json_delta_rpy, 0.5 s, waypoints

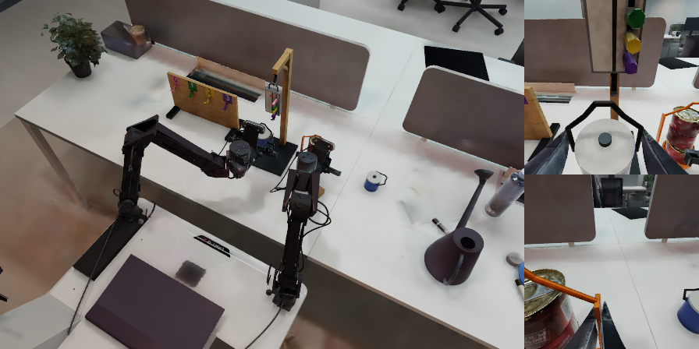R 499 -207 128, 97 -8 -23, -8 -100 1, 4. L 390 -1 227, 99 9 -7, 9 -100 -1, 65. Camera -399 -448 1189, 53 30 -80, 49 -87 0

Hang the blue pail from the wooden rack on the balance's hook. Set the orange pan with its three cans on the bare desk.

{"right": {"position": {"x": 15.7, "y": -12.1, "z": -20.3}, "rotation": {"roll": -0.5, "pitch": 0.1, "yaw": -0.4}, "grip": 0.00}, "left": {"position": {"x": -0.1, "y": -14.8, "z": -5.9}, "rotation": {"roll": -0.5, "pitch": 0.8, "yaw": 0.0}, "grip": 0.27}}
